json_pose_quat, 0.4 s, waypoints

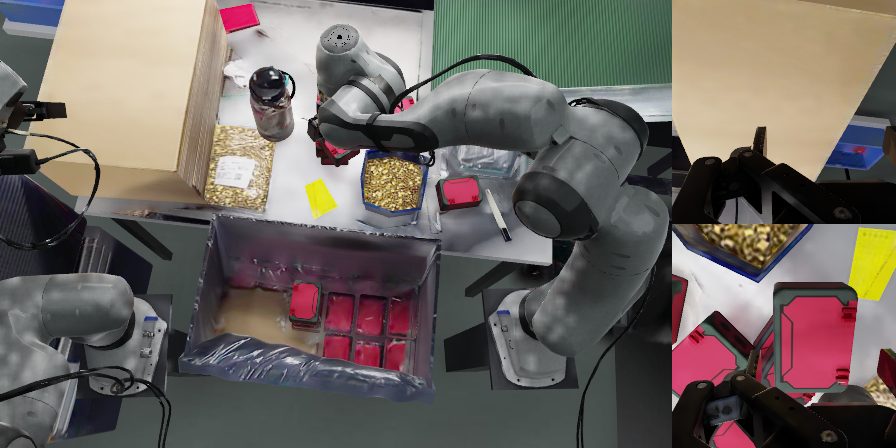R 427 -30 166, -1 -1 -100, -55 84 0, 88. L 353 533 401, 48 0 -88, -1 100 -1, 88. Camera -150 1 1292, 30 -2 -96, -2 -100 1
{"right": {"position": [0.427, -0.030, 0.166], "rotation": [0.006, 0.287, -0.958, 0.002], "gripper": 0.088}, "left": {"position": [0.353, 0.533, 0.401], "rotation": [0.249, -0.008, 0.968, -0.003], "gripper": 0.088}}

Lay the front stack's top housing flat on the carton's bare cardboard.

{"right": {"position": [0.428, -0.029, 0.113], "rotation": [0.003, 0.286, -0.958, -0.001]}}
